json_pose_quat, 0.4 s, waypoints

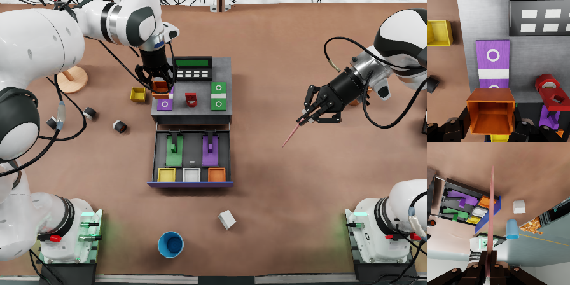R 237 -220 319, -38 68 -63, -87 -50 -1, 7. L 418 211 195, -29 -1 -96, -2 -100 2, 56. Camera -99 22 1033, 36 1 -93, 0 -100 -1
{"right": {"position": [0.237, -0.220, 0.319], "rotation": [0.220, -0.783, 0.452, 0.367], "gripper": 0.007}, "left": {"position": [0.418, 0.211, 0.195], "rotation": [0.009, 0.989, -0.009, -0.148], "gripper": 0.056}}

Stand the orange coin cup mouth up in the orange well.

{"right": {"rotation": [0.219, -0.783, 0.452, 0.368], "gripper": 0.000}, "left": {"position": [0.279, 0.115, 0.201], "rotation": [0.003, 0.992, -0.003, -0.129], "gripper": 0.015}}
